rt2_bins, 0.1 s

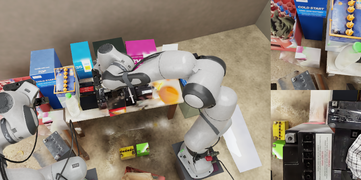R 412 11 580, -4 -1 -100, 100 -4 -4, 88. L 352 399 741, 48 0 -87, 0 -100 0, 88. Camera -267 81 1669, 51 -15 -85, -29 -96 0

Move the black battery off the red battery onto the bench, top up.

0 128 128 122 128 128 128 0 128 128 128 128 128 128 0
